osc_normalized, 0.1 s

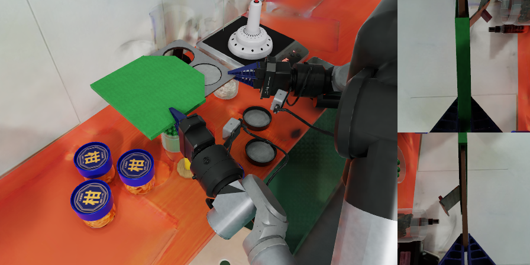R 367 -55 213, 82 57 0, 0 0 100, 6. L 404 141 212, 90 -44 -1, 0 1 -100, 12. Camera 42 528 772, 38 -51 -77, -80 -59 0

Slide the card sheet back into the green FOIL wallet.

[0.011, 0.077, 0.001, 0.000, 0.000, 0.000, 1.00, -0.005, -0.043, -0.004, 0.000, 0.000, 0.000, 1.00]
